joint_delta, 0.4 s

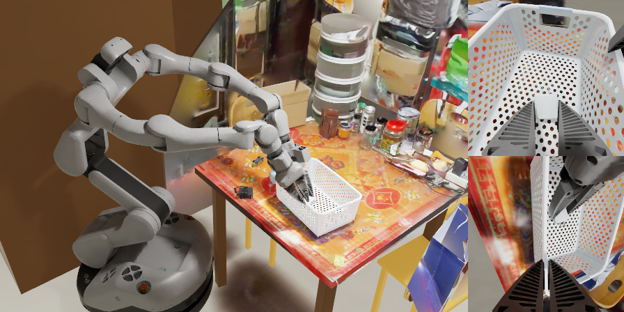R joints 33 -18 -80 -46 -23 17 60, 780 -67 134, 46 17 -87, 58 69 44, 8. L joints -29 20 84 -50 -83 50 3, 768 54 50, 50 -27 -82, -47 -88 0, 43. Camera 987 -1404 1236, -28 78 -56, 94 34 0

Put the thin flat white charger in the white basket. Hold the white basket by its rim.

R500500500500500500500492 L503499501501501498500457
